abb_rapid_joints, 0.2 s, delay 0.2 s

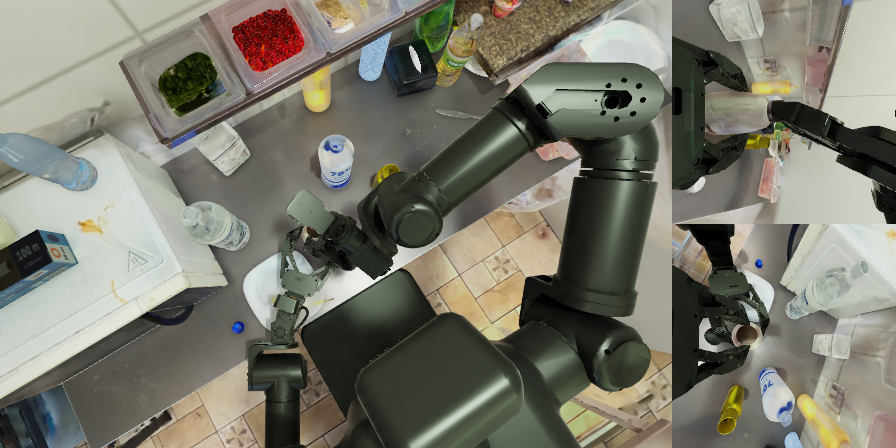R joints 62 -148 -65 -135 -157 4 -63, 354 6 238, 39 16 -91, 39 -92 0, 39. L joints 23 26 -19 -122 11 -1 -20, 368 -6 171, 65 -76 -3, -76 -65 0, 74. Camera 238 29 1006, 14 -8 -99, -51 -86 0
T_ROB_R: MoveAbsJ [62.1,-147.9,-65.4,-134.5,-156.7,3.6,-62.7], vmax, fine, tool0;
T_ROB_R: g_MoveTo 38.8;
T_ROB_L: MoveAbsJ [23.1,26.1,-19.2,-122.5,11.0,-1.3,-20.5], vmax, fine, tool0;
T_ROB_L: g_MoveTo 74.2;

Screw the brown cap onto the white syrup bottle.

T_ROB_R: MoveAbsJ [70.3,-162.5,-70.5,-136.0,-164.3,-44.4,-83.8], vmax, fine, tool0;
T_ROB_R: g_MoveTo 25.8;
T_ROB_L: MoveAbsJ [23.3,26.1,-19.2,-122.5,11.0,-1.3,-20.6], vmax, fine, tool0;
T_ROB_L: g_MoveTo 62.4;
